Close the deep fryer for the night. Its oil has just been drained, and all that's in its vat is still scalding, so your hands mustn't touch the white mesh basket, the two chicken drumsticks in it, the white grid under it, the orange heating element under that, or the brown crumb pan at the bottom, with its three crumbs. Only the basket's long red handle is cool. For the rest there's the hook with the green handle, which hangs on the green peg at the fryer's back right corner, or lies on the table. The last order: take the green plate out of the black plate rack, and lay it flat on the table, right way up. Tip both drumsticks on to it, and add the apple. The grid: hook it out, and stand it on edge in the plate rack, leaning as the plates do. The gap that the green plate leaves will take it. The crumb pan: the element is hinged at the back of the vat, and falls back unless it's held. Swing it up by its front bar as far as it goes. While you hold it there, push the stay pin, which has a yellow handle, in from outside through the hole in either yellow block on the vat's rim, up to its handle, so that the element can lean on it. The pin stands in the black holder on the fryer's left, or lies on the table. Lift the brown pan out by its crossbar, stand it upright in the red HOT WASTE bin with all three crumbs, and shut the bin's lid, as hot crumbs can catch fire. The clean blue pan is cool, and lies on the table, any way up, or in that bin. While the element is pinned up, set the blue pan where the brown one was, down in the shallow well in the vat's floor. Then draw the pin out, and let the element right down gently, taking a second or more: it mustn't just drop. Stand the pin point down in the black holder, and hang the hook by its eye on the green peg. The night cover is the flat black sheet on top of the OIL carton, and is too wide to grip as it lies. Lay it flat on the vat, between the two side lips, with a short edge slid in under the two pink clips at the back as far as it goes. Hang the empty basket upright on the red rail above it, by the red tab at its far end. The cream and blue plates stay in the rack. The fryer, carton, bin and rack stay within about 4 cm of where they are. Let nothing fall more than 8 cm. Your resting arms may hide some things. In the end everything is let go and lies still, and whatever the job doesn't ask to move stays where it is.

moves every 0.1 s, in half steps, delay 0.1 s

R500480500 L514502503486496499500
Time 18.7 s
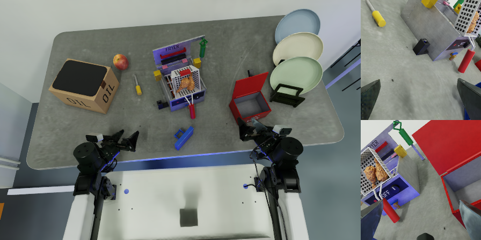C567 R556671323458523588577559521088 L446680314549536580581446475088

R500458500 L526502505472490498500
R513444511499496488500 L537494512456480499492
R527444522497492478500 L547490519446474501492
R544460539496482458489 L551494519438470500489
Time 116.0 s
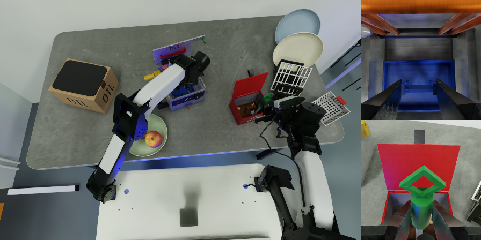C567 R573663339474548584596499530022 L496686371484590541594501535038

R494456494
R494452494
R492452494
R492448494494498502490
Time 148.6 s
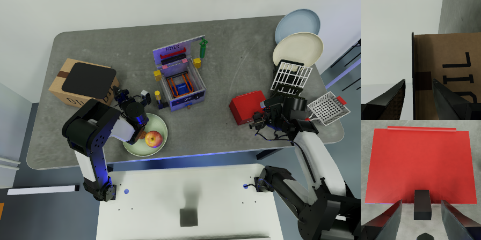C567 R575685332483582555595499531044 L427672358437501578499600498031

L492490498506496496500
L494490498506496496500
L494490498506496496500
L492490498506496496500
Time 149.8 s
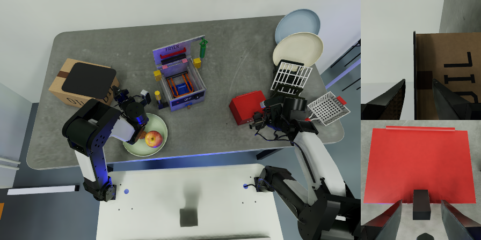C567 R575685332484582555595499530044 L426671358436500577499600499031

L496494500
L496494500
L496494500
L496494500
L496494500
L496496500
L496498500
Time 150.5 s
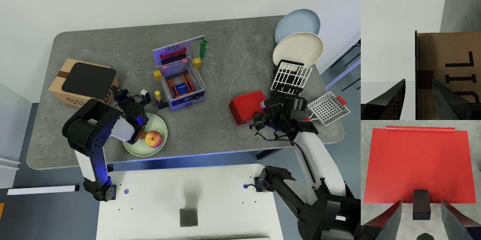C567 R575685332484582555595499530044 L426671357436500577499600500031

hold
hold
hold
R502486492 L496500504
R505470486 L491500510
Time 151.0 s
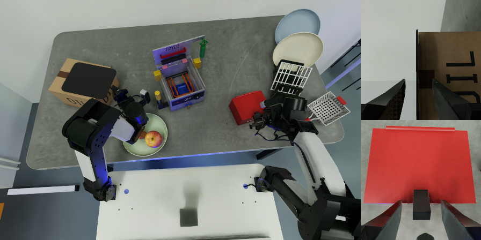C567 R575685332484582555595499530044 L426670357435499576500600501031

R511454477500502500500 L489498515
R514444469500504500500 L487500521
R532458474506526498500 L487500523
R547476481512546497500 L487502523
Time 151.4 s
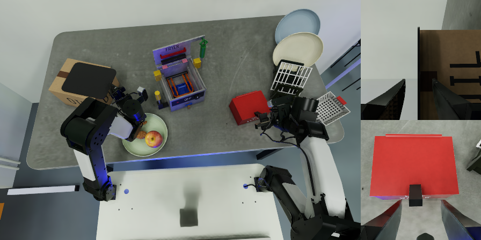C567 R579674328489579560597496523044 L422670360434499575500600501031

R561492485516560495500 L491502520
R565494492520564493500 L493502516
R566500494522564493500 L499502510
R568504494522566493500 L502502506
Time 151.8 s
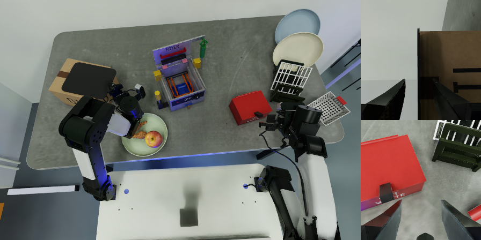C567 R588674325513573567599492490044 L420670363434499575499600501031

R568512494523566491500 L504502502500502498470
R568514494525566491500 L504502502500502498470
R569520492527566491500 L504490502500502500484
R571524492527568491500 L504482502
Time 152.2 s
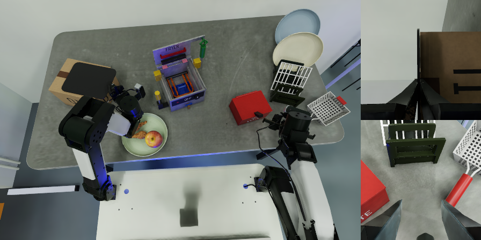C567 R602679323547562563584491446044 L420670363434500575500600500003

R571532492527568491500 L504464502
R569536492529568490500 L504452502
R554528493525554491500 L517456489500506498498
R542518496523540491500 L531466478498512498498
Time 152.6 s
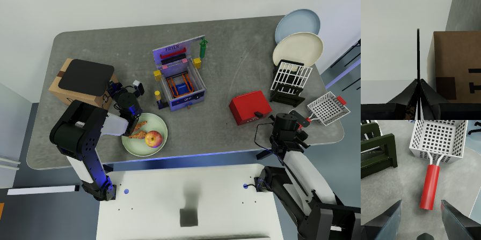C567 R613688321572552546556495417044 L421662363435499576500600501003

R524504499514522495500 L557482455498520498498
R512496497508510496500 L574492440498524496498
R506494496504504498500 L584496435498528496498
R504498496 L584494435496528494498
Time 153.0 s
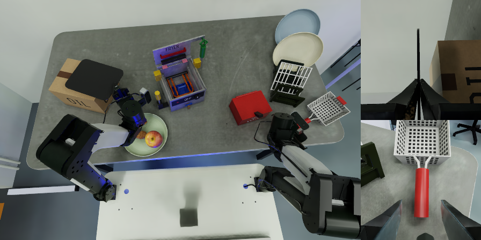C567 R615689322576548543549500413044 L432660354446502584501600499003

R504500496 L586494439496530494498
R504500496 L587496443496532494498
R504500494 L591498447496532496498
R504500494 L593496453496534496498
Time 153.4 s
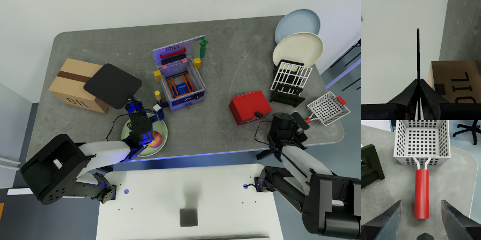C567 R616688322576548543549501413044 L452659341468506595503600495003

R502502496 L596494461496534494498
R502502496 L600494468496534494498
R502500496 L608490476496534494498
R502500496 L609490482496534494498
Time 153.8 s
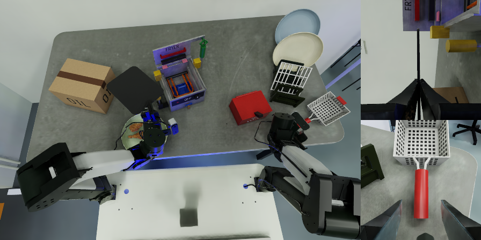C567 R616689322576548543549501413044 L471658334490509599504600492003

R502500496 L611492488496534494498
R502500496 L611492490496532494498
R502500496 L613490492496532492498
R502500496 L613488494498530492498
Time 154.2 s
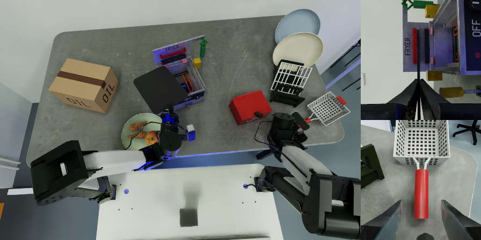C567 R616689322576548543549501413044 L492657333511512599504599488003

R502500496 L608492498498526494498
R502500496 L602494500498524494498
R502500496 L564512508498516496498
L529530514500510496498
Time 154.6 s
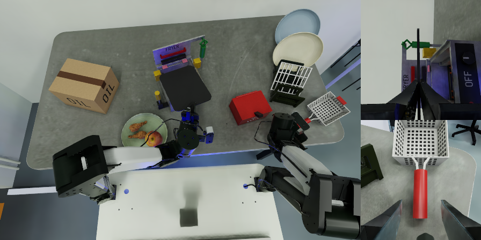C567 R616689321577548543549500413044 L509658333525513596505599486003

L507528514
L501518512
L502504506
hold
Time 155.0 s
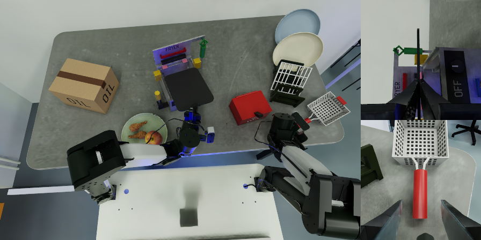C567 R616689321577548543548500413044 L510664336527513595505599485003

L504494498
L504494498
L502496498
L502496498
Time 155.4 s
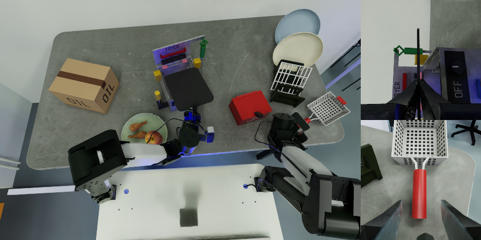C567 R616689321577548543548500412044 L511664335527512595506599486003

L502496498
L502496498
L502496498
L502496498
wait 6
R510506507 L500506502
R521512513 L498514502500498502498
R531520524 L496524504
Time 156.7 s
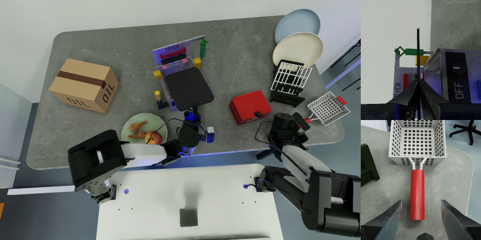C567 R618690321578548540547499412044 L511664335528512595506599486003

R536522532 L494530506
R538520534 L491528510500496502498
R538516536504496498500 L493526510
R528510532504496498500 L493524516506498502498
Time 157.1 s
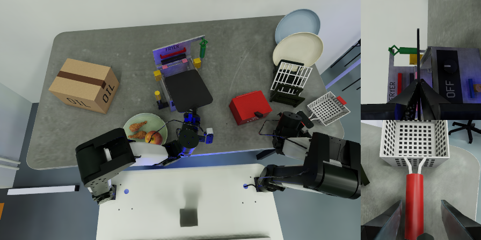C567 R626696325578549539546498411044 L510669336527512596505599486003

R519506525504496498500 L491526520508498504498
R509502515 L489524525508498504498
R501498510 L488518527510500503498
R498498506504496500460 L488520531510500505498
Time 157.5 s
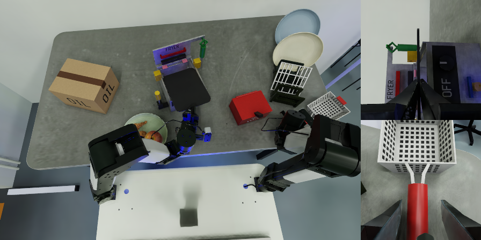C567 R629697327578548540546498411044 L508673341525507596503600492003

R498500506502496502460 L488520531510500505498
R498490506502498502471 L491516524506500504498
R498480504500498502479 L493512518504500502498
R498464504502498500479 L497508510
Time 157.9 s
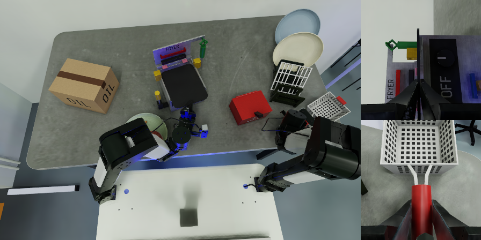C567 R628696327577548541547498412022 L506675345525503597501600497003

R500452506502498500479 L498506506
R502446506 L500504504
R500446504 L500506504
R500442502 L500506504
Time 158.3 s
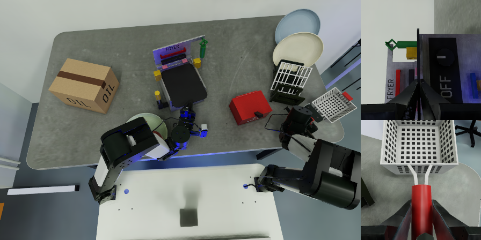C567 R628687328577548541548499412022 L506675345525502597501600497003

R500436504 L500504502
R500446504 L500504502
R500458504 L500506502
R500478504 L500506502
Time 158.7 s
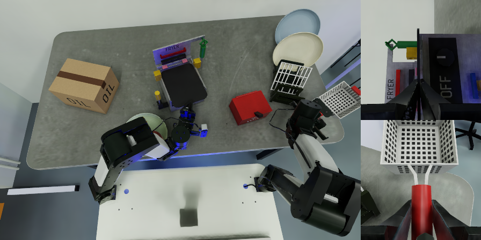C567 R628676327577549541548498412022 L506675345525502597501600497003

R502486508 L500504502
R502490508 L500504502
R502488508506500498490 L500504502
R502486508506500498490 L500504502
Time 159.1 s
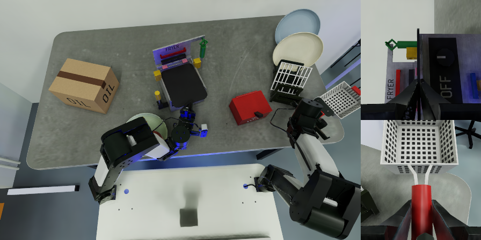C567 R628676327577550540548498412022 L506675345525502597501600497003

R502486508506500498490 L500506502
R502488508 L500504502
R501486510506500496490 L500504502
R501486510506498496490 L500504502
R504486508506500496490 L500504502
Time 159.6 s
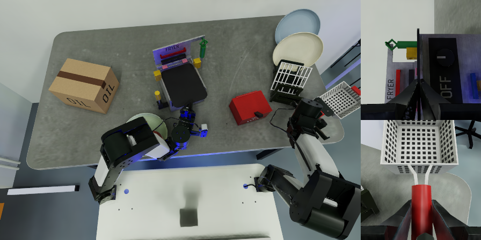C567 R628676327577550541548498412022 L506675345525502597501600497003

R504488508506500498490 L500504502
R504488508506500498490 L500504502
R504488508 L500504500
R502488508 L500504500
R502488508 L500504500
R502488508 L500504500
R501488510 L500504500
R501488510 L500504500
R502488508 L500504500
R502488508
R502490508
R502490508
R502490508
R502490508
R502490508
R502490508 L498504504
R502490508 L497506510502500500498
R502490508 L497506512
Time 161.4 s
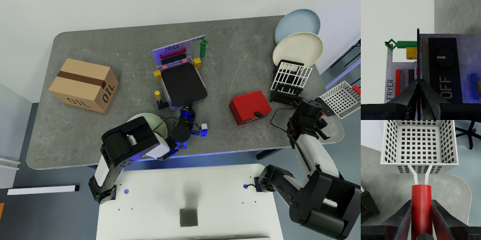C567 R628675327577549541548498412022 L506676346525502597501600498003

R502492506 L495506512
R500496504 L493504514502500500498
L495504510
L495502510
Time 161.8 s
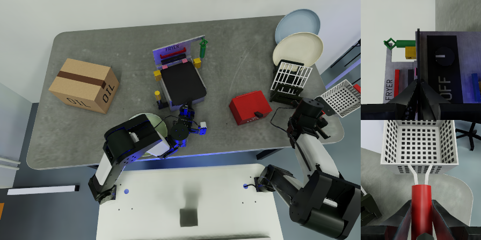C567 R628674328577548542548499412022 L506676348526501597501600499003

L495502512
L493502516
L495502516
L497500510
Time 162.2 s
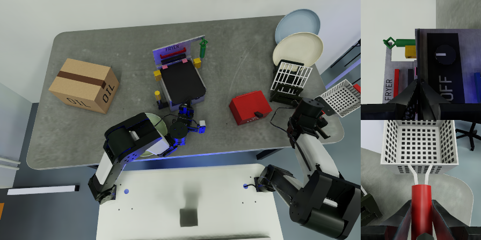C567 R628674328577548542548500412022 L505676350526500597501600499003

L500500500
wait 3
L498500504
L496500506
L495500510
L493498512
L493498512
L493500510
L493500510
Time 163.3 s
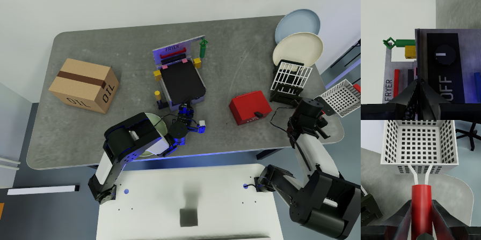C567 R628674328577548542548500412022 L505676350526500597501600499003

L493498510
L493498510
L493498510
L493500510
L493500510
L493498510500498500525
L493498510500498500525
L496496506502498500517
L500494502
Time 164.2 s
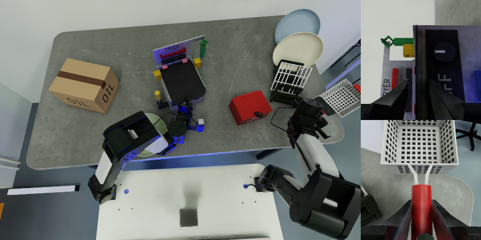C567 R628674328577548542548500412022 L504677352526501597501600498026

L500492502
L498490502
L498492500
L502492492500498500500
L507490484498498498500
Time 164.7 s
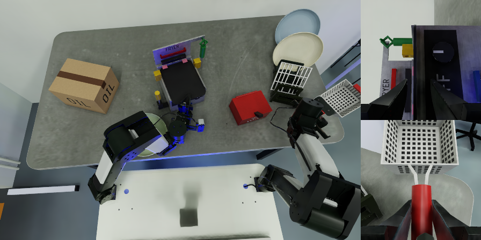C567 R628674328577548542548500412022 L504678351526502597501600498027

R474484497498494500490 L512490471496498498500
R450470493496488502490 L512492465494498498500
R415458487492478504490 L510494471494498498500
R391456480486472505490 L505494478496498498500
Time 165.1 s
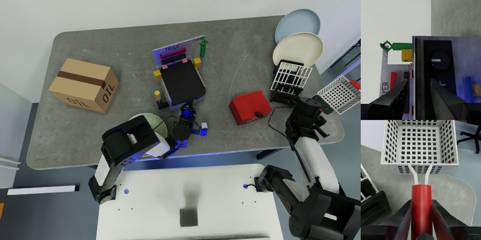C567 R619667328573547549556499417022 L508677346527506596503600493027

R379456477482466507490 L499494490
R381456473480466505490 L496492496
R383460475478464505490 L496472498498496498500
R385460479480462503490 L498452496
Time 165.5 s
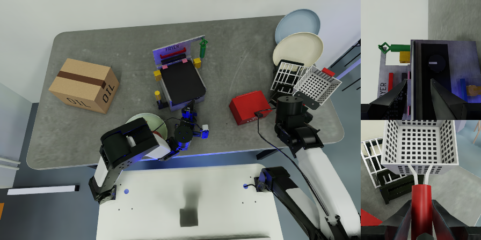C567 R594656327555555563577495436022 L508676344527508596503600491027

R384464489480460503490 L502426494496498498500
R384466495480458503490 L504412492492498498500
R383472507480456501490 L482420491489496483500
R379480517480454503490 L459442490488492471500
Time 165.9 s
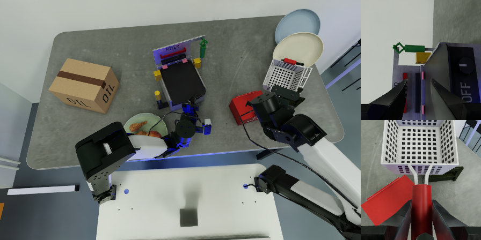C567 R572648328536562570591493460022 L508663343527510596507599488027

R376492527480454503490 L431468488485488455505
R376498535482454501490 L415474487483486441505
R373504541484454501490 L411474487484486433505
R371506543484456503490 L413472485486486431500
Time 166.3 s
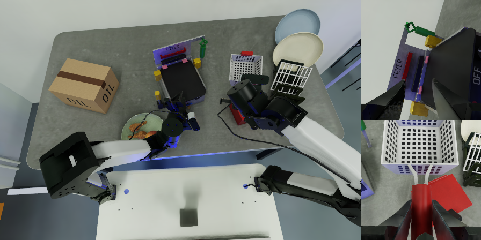C567 R544646336510571569599493493022 L492656341522513597542588479032

R371512543486458503490 L413474485486486433505
R371516543486458503490 L413474487484486433500
R373520543486460503490 L413474487484486433500
R373524543488462505490 L413478485484486433500
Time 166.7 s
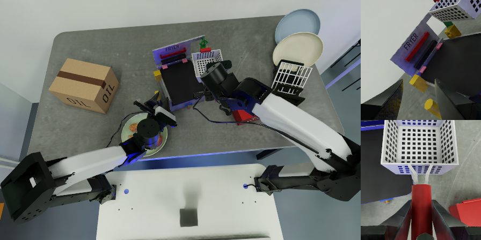C567 R519648345491577563598495519022 L475651338518514597578559477036

R400524532490470503490 L413480483484486435505
R427520522492478502490 L413480483484488435505
R465512508494488500490 L413480485484488435506
R488508499496494500490 L415480483484488435500
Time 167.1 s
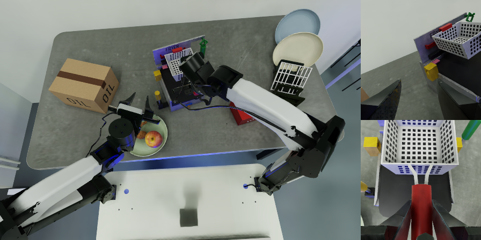C567 R504652351481580558594498533022 L457647336515516598597518482042

R498504496 L417482481484488437505
R498504496 L417482481484490437500
R500504496 L419478483486490435500
R500506496 L421472483486490435500
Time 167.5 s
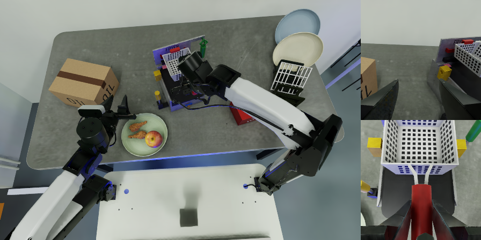C567 R504652351481579558594498533022 L439644333512522597596475493046

R500506496 L423472482486492435500
R500506496 L425470480488492437500
R500506496 L447474483491496449500
R500506496 L467476488496500464500
